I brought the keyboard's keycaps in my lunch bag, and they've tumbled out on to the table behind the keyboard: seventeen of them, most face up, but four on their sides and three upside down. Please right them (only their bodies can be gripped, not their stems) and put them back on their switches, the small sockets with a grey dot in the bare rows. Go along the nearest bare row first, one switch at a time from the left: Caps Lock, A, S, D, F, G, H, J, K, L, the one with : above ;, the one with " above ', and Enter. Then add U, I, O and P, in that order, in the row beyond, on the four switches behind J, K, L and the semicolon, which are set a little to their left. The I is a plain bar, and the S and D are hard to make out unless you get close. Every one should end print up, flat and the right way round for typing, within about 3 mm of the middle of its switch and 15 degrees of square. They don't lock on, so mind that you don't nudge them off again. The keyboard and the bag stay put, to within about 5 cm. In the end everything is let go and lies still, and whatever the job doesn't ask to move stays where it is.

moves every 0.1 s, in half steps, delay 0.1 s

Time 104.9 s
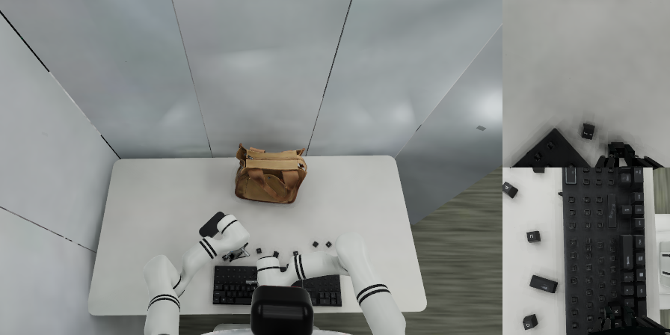C564 R507805284500600499500499400019e558705292 L484811314500600500571500571014e443725281

R551484539503446499507 L505488496500510500490e492486514
R575494553503420499507 L509476493500520500490e490480517
R591500562501414498505 L523460481500554500490
R591500562500412500500e587488502 L532452465500582500490
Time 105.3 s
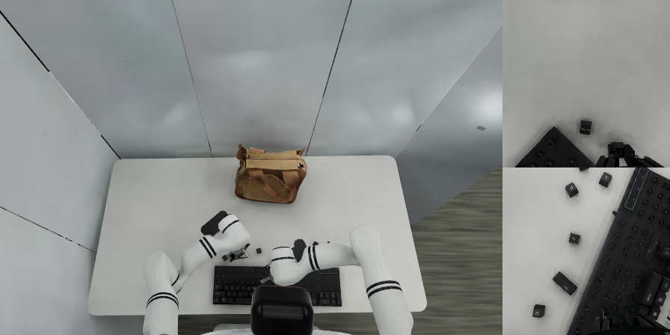C564 R519803292500600500547500412025e567699295 L485807313500600500580500560014e442722283

R594498562500410500500e588494496 L541470457500596500490
R597500559500410500500 L537490457502600501490
R594498562500410500500 L543498454500600500490
R595500563500412500500 L546498453500600500490
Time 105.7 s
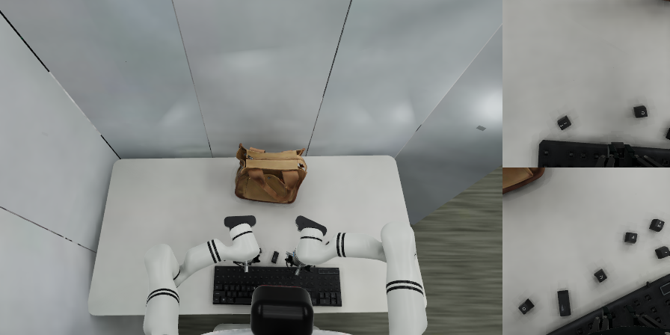C564 R537803304500600500594500465025e583696294 L493802305500600500600500494014e444718287

R592500561500412500500e562498481 L549500452500600500490
R596500558500410500500e557504478 L549500452498602499490e535474523
R593514552500414500500 L549498452498602499490e540470523
R585524552500420500500 L548498454500600500490
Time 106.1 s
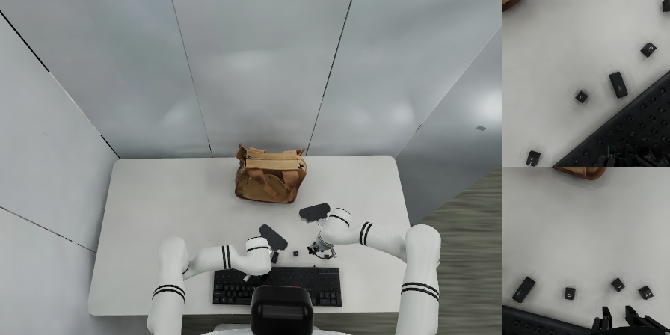C564 R556803316500600500593500536025e594695291 L502802295500600500568500427014e450715290

R554524534500448500500 L546502453500596500490
R528520516500474500500 L544506452498592499490
R504512505499488502500 L531506467498562499490
R500504500 L517504482500532500490
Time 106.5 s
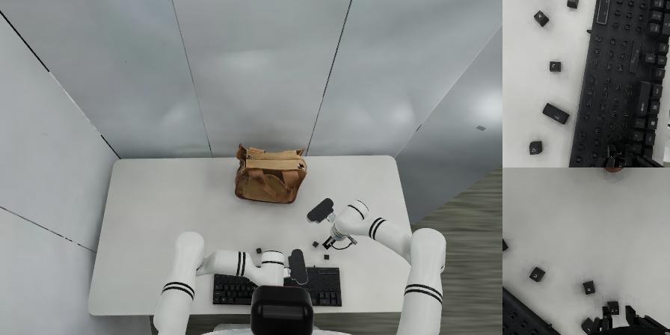C564 R567807323501600500576499565025e597697290 L511803287500600500508500400014e459711292

R497502498 L507502492500514500490e510486506
L503502495e506488506
hold
hold
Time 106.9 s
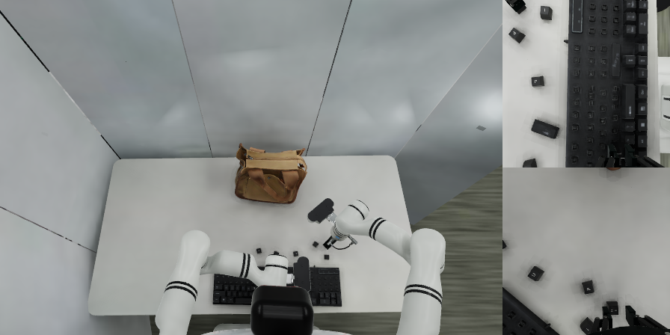C564 R567808323501600500575499566025e597697290 L512803285500600500498500400014e461709293

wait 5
L502504501
L502508501
L501510498
L502512497
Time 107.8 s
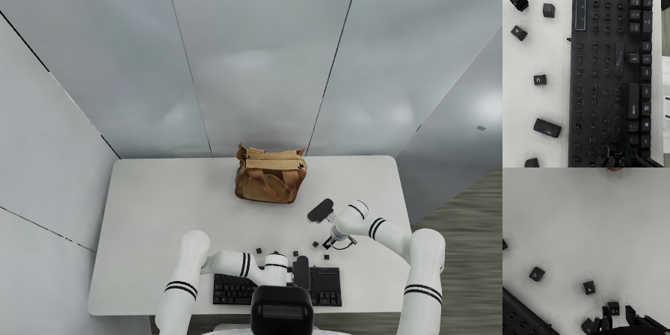C564 R567808323500600500576500566025e597697289 L512804286500600500498500400014e461709293

L500512496
L501510494e505492503
L501506494500500500504e507490504
hold
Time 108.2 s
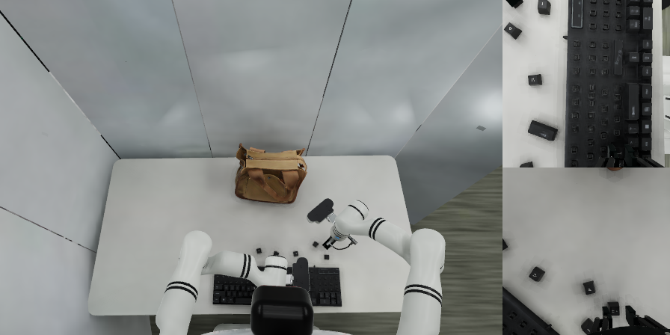C564 R567808323500600500576500566025e597697289 L512806285500600500498500400014e462709293

hold
hold
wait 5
L500498500500500500514
L500498500500500500505
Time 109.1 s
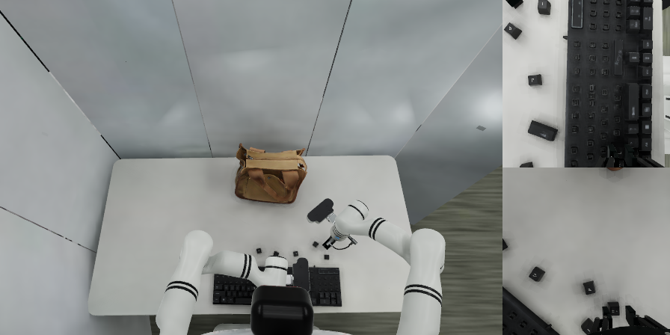C564 R567808323500600500576500566025e597697289 L512806285500600500498500400016e462709293

L500494500
L500488500
L493482505500488500500
L485478510500478500500
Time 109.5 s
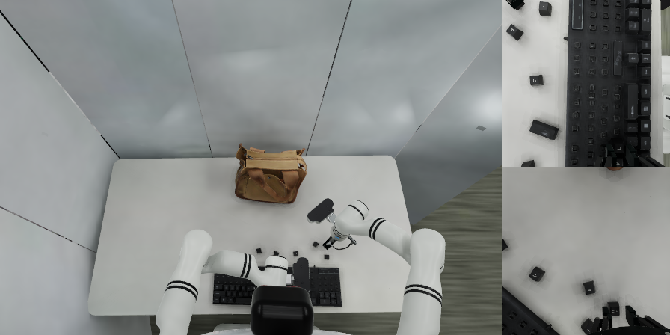C564 R567808323500600500576500566025e597697289 L512805285500600500499500400019e461708294

L465488524500448500506e462488510
L449496532500422500506e444496504
L436500542500414500505
L436500542500410500500
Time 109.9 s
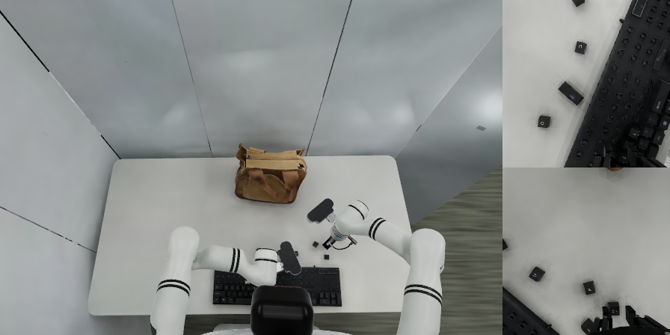C564 R567808323500600500576500566025e597697289 L504803290500600500542500409024e453707294

L435500543500408500500
L436500542500410500500
L435502541500410500500
L436502539500410500500
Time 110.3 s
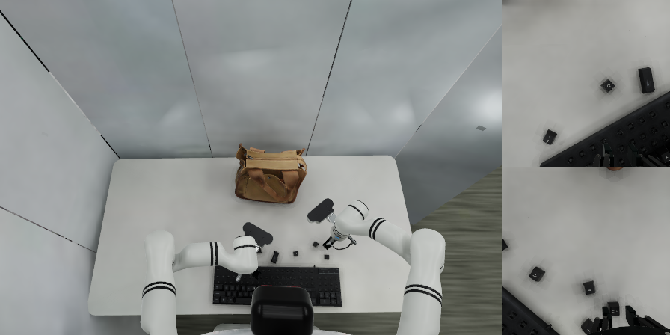C564 R567808323500600500576500566025e597697289 L492802299500600500589500455025e440709292

L435500541499408502500
L435500541499408502500
L438514538500414500500
L440528535500418500500
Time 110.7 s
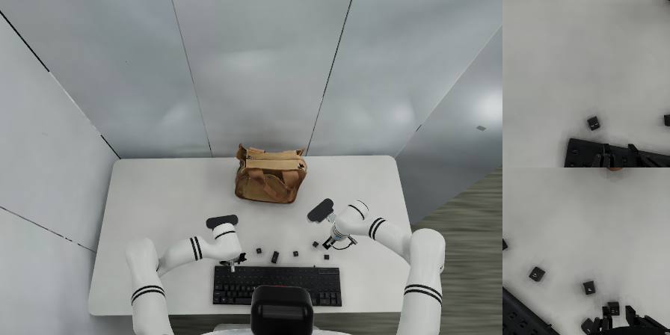C564 R567808323500600500576500566025e597697289 L479803307499600500598500521025e431711288

L459528522500444500500
L479522513500470500500
L495510504499488497500
L503504499
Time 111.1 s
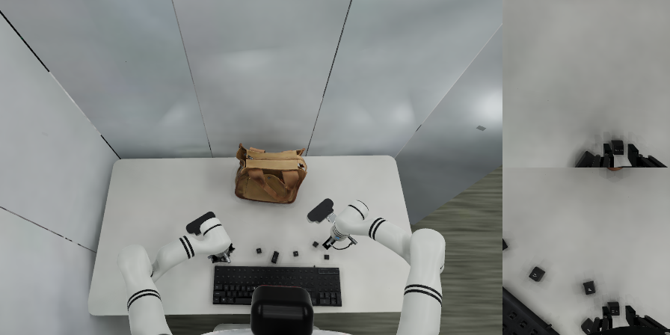C564 R567808323500600500576500566025e597697289 L471808312499600500584501554025e428713285

L504500498
hold
hold
L503504499
L504508500
